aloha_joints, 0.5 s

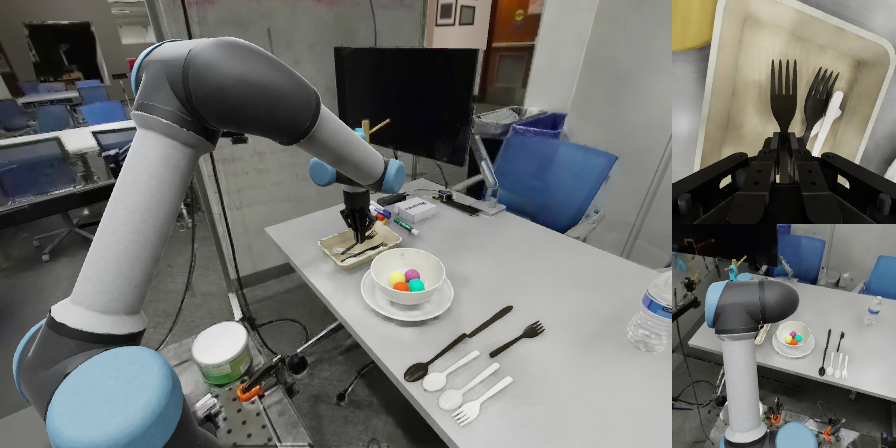R joints -158 -50 85 -124 -94 9, 593 372 48, 1 -7 -100, 24 -97 7, 7. Camera 94 -324 575, 45 75 -49, 84 -54 -5
[-2.749, -0.868, 1.485, -2.167, -1.639, 0.154, 0.08]

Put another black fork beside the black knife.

[-2.867, -1.063, 1.587, -2.088, -1.578, 0.250, 0.00]
